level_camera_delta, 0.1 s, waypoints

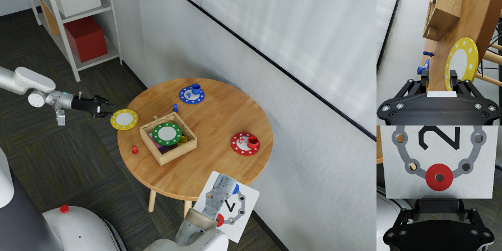R 72 784 311, 21 90 37, 88 0 -48, 50. L -283 863 829, 98 20 -6, -21 93 -30, 30. Camera 911, 2 75 66, 100 -2 0

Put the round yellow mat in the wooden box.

R500500501500500500458 L485505495520507487499
